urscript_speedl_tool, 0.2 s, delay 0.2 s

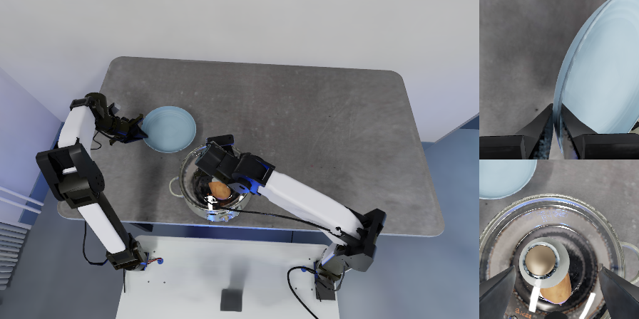R -35 656 284, -19 83 52, 97 8 23, 69. L -330 804 458, 50 84 18, 79 -54 29, 5. Camera 902, 2 91 42, 100 -2 0

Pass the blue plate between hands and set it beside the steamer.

speedl(in_tool([-0.032, -0.035, -0.022, -0.05, 0.07, -0.10]), a=5) # right
rq_move(48) # right
speedl(in_tool([-0.053, -0.099, -0.044, 0.00, 0.00, 0.00]), a=5) # left
rq_move(255) # left
